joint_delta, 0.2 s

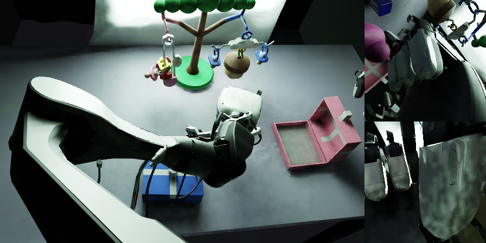R joints -64 -21 54 -9 42 -9, 382 -302 183, -4 56 -83, -100 -7 0, 34, tips 14 101 78, 14 41 83, 21 74 13, 39 72 5, 56 71 -7. L joints 37 -83 43 -64 -64 124, 374 -42 84, 4 -58 -81, 95 -24 22, 37, tips 25 -101 79, 27 -37 82, 20 -73 15, 36 -72 4, 53 -71 -8. Camera -5 209 702, 54 -14 -83, -9 -99 11

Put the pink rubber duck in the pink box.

R500500500500500500498t500500500i500500500r500500500 L460434543440512568463t500500500
